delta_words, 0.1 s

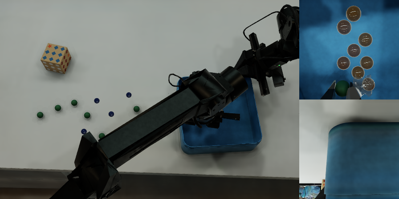R 199 817 429, -66 75 -4, 6 -1 -100, 3. L 114 848 320, 6 98 18, 98 -2 -18, 15. Camera 872, -2 91 40, 100 2 0

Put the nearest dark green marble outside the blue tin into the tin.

R right 0 close 2 L right 4 down 2 tipaway 0 close 15
